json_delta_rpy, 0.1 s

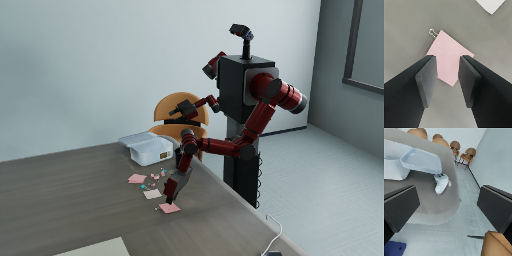R 284 -429 139, 92 0 -38, 11 -96 27, 78. L 553 406 53, 24 -24 -94, -71 -71 0, 26. Camera 939 1740 890, -32 -88 -34, -94 34 0

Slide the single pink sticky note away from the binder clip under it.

{"left": {"position": {"x": 1.9, "y": -1.9, "z": -5.4}, "rotation": {"roll": -0.5, "pitch": 0.0, "yaw": 3.3}, "grip": 0.34}}
